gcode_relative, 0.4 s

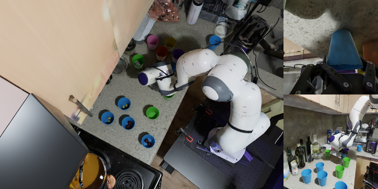R 494 -179 63, -11 -68 -72, 99 -17 1, 78. Camera 285 389 1424, 17 -22 -96, -79 -61 0

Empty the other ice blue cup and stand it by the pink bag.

G91 G1 X-0.6 Y0.8 Z63.5 A-0.1 B-0.1 C0.0 S38.0
